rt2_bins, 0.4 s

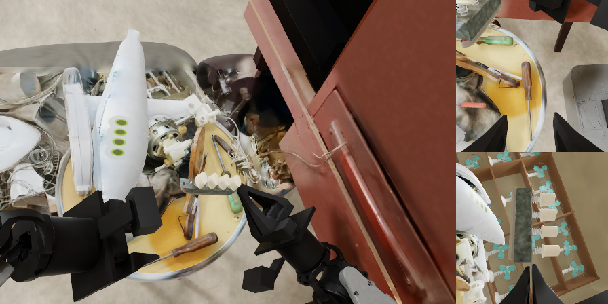R 425 -139 167, 83 49 28, -13 -32 94, 3. L 401 17 156, -3 -71 -71, -100 5 0, 42. Camera 286 34 600, 41 -34 -85, -37 -91 19

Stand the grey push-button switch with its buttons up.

0 111 140 87 82 142 152 255 128 128 128 128 128 128 135
